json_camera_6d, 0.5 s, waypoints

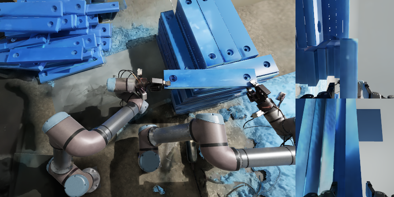R 545 -80 948, -48 -84 25, 1 -29 -96, 51. L 109 -70 941, 100 1 -1, 0 -28 -96, 50. Camera 1265, 0 -29 -96
{"right": {"position": [0.545, -0.080, 0.948], "rotation": [-0.880, 0.454, -0.143, 0.007, -0.288, -0.958], "gripper": 0.051}, "left": {"position": [0.109, -0.070, 0.941], "rotation": [0.015, -0.960, 0.278, -0.005, -0.278, -0.960], "gripper": 0.050}}

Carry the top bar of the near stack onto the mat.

{"right": {"position": [0.545, -0.082, 0.946], "rotation": [-0.881, 0.454, -0.135, 0.002, -0.281, -0.960], "gripper": 0.002}, "left": {"position": [0.110, -0.070, 0.941], "rotation": [0.010, -0.958, 0.287, 0.002, -0.287, -0.958], "gripper": 0.000}}
